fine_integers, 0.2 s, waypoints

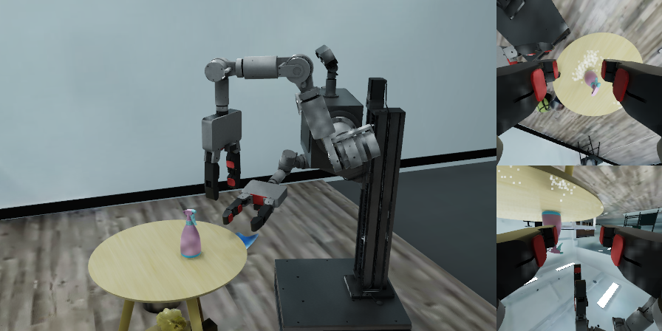R 430 104 85, 47 87 -17, -88 47 0, 106. L 490 211 272, 1 0 -100, 62 79 0, 106. Base. Camera 436 1904 983, -2 -94 -34, -100 2 0
42955,10415,8486,-9249,15557,7837,10600,48996,21114,27176,10201,29635,-41,10600,0,0,0

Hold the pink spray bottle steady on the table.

42941,10409,8466,-9272,15563,7828,10600,49007,21105,27178,10180,29634,-45,10600,956,117,-83
